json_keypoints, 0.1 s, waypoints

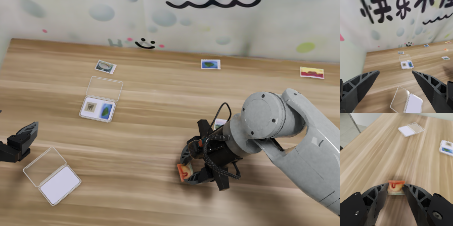R 322 -43 43, -19 56 -81, 95 33 1, 35. L 353 298 181, 77 -22 -60, -27 -96 1, 79. Camera 102 -21 801, 42 4 -91, 8 -100 0
{"right": {"points": [345.1, -110.5, 140.1, 296.3, -52.1, 43.3, 348.5, -34.0, 43.6]}, "left": {"points": [260.6, 324.8, 252.5, 339.8, 250.8, 181.1, 366.4, 346.0, 180.4]}}

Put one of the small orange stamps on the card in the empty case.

{"right": {"points": [344.9, -90.7, 140.2, 295.8, -33.9, 43.2, 343.4, -15.2, 43.5]}, "left": {"points": [261.5, 324.3, 251.9, 340.5, 250.1, 180.5, 367.3, 345.2, 179.7]}}
